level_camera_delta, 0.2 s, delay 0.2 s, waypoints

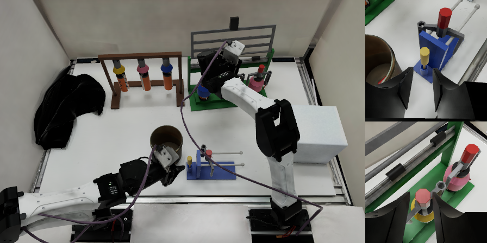R 186 766 710, 60 27 76, 78 1 -62, 34. L -25 806 332, 78 24 58, 60 0 -80, 32. Camera 954, -1 85 52, 100 2 0

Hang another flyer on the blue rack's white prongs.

R503504500498500500466 L500500500501500500501
